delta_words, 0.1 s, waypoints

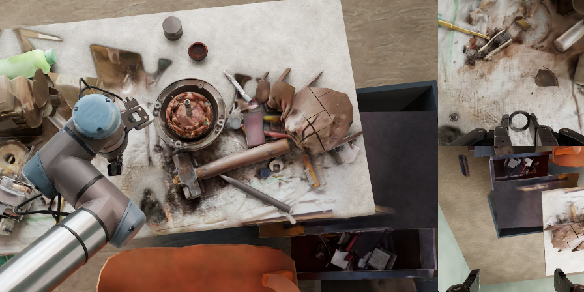R 496 843 74, 3 88 48, -100 0 6, 88. L -229 1199 230, -6 100 -1, -12 0 99, 28. Camera 1276, 0 98 20, 100 0 0

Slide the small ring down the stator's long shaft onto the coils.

R right 0 L right 61 up 50 away 34 tipleft 3 close 28
